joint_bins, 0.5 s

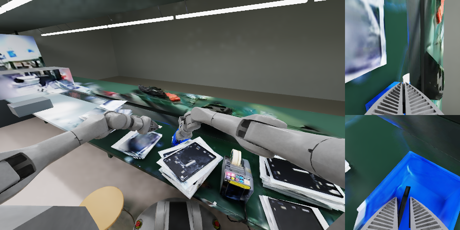R joints -22 -10 -68 -45 81 -43 -26, 504 -24 31, 57 14 -81, 24 -97 0, 20. L joints 46 52 46 -93 -151 4 34, 472 134 161, 69 -46 -56, 47 -31 83, 1. Base. Camera -244 25 614, 89 0 -45, 0 -100 -1

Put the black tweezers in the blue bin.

123 114 137 95 135 125 107 42 124 118 134 129 133 121 136 0 128 128 128
